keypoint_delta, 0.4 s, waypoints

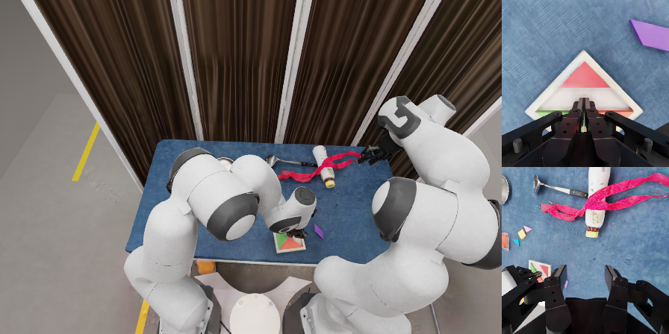R 462 842 601, -35 94 2, 92 33 22, 50. L 187 1087 404, 0 100 -1, 79 0 -61, 1. Camera 1111, 2 83 56, 100 -2 0

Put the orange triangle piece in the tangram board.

R500500500 L505499506496499504504499498
